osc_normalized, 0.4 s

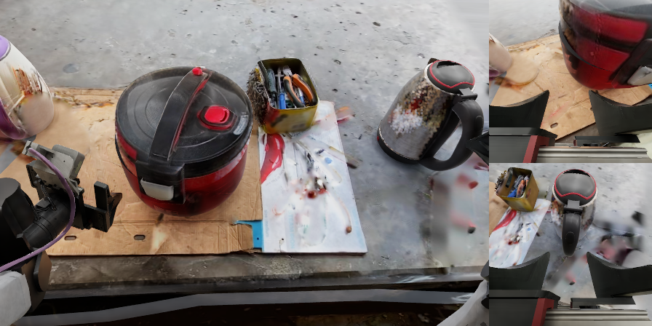R 413 -531 208, 86 23 -45, 28 -96 3, 81. L 358 223 116, 89 -35 -29, -36 -93 0, 87. Camera -3 2 710, 58 -9 -81, -5 -100 7

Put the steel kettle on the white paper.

[0.252, 0.046, -0.242, -0.009, 0.055, -0.037, -0.84, 0.000, -0.002, 0.000, 0.000, 0.000, 0.000, -1.00]
